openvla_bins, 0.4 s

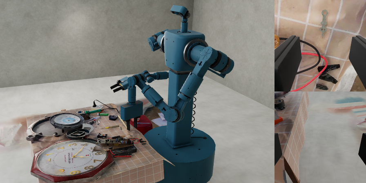R -194 -19 2294, -88 44 -19, -36 -33 87, 72. L -33 218 1737, -1 94 35, 78 -22 59, 45. Camera 867, 0 -94 -34

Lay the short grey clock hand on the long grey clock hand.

128 128 128 128 128 128 255 126 130 131 127 135 130 154
